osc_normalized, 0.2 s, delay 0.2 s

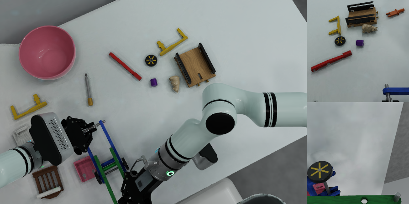R 176 104 116, -18 71 -68, -96 1 27, 6. L 369 101 82, 15 -64 -75, -98 1 -21, 8. Camera 171 35 949, 21 -11 -97, -47 -88 0

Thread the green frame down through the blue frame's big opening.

[0.039, 0.000, -0.012, 0.000, 0.000, 0.000, 1.00, 0.000, 0.000, 0.000, 0.000, 0.000, 0.000, 1.00]
